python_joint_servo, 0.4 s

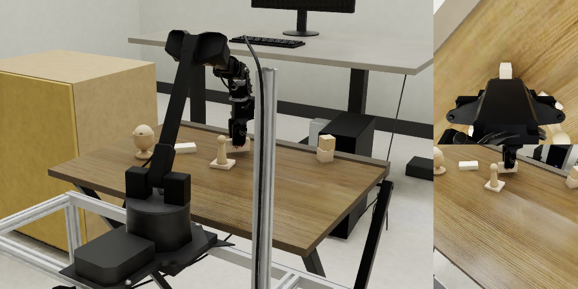R joints 14 37 -20 -3 69 59, 421 106 39, 2 1 -100, -69 -73 -2, 16. Camera -605 -507 449, 79 52 -33, 55 -84 0
arm.servo_j([0.250, 0.644, -0.349, -0.052, 1.211, 1.028])
arm.gripper.move(0.016)

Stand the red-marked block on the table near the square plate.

arm.servo_j([0.250, 0.652, -0.359, -0.057, 1.222, 1.030])
arm.gripper.move(0.042)
